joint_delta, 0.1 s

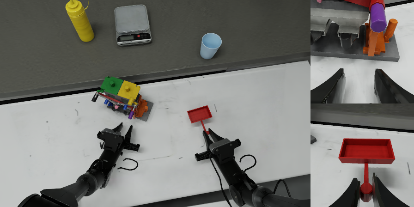R joints 23 92 -9 15 -56 -5, 311 -212 81, 91 16 -39, 18 -98 1, 12. L joints -32 114 -37 -3 -47 -2, 387 84 36, 80 -40 -45, -45 -89 1, 32. Camera 161 1 794, 38 -5 -92, -14 -99 0

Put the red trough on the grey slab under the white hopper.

R471498504506491511488 L498491498515464504501
